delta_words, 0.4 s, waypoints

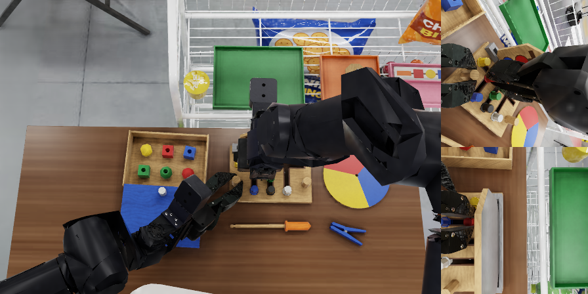R 70 1024 283, 0 99 11, 100 0 -2, 13. L 31 1020 254, 60 55 58, 69 0 -72, 16. Camera 1070, 0 95 31, 100 0 0

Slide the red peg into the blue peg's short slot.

R left 1 near 11 close 9 L left 4 down 9 near 4 tipnear 1 tipleft 1 close 16
